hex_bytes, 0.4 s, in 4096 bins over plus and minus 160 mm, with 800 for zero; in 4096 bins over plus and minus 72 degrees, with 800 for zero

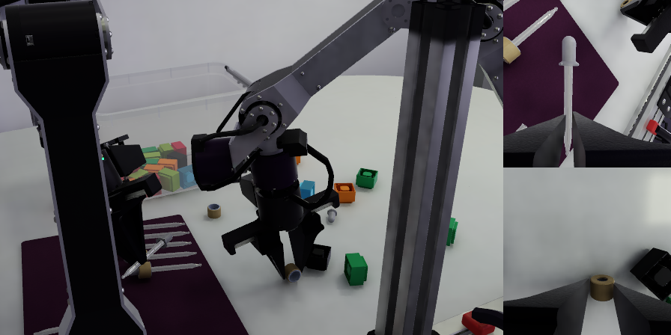R 53 498 671, 16 98 8, 88 -17 44, 21. L -141 433 604, 43 88 -21, 79 -48 -37, 5. Camera 518, 0 46 89, 100 0 0

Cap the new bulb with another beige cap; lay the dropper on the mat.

7F88337307FE7FF809FFF800800800800800800FFF
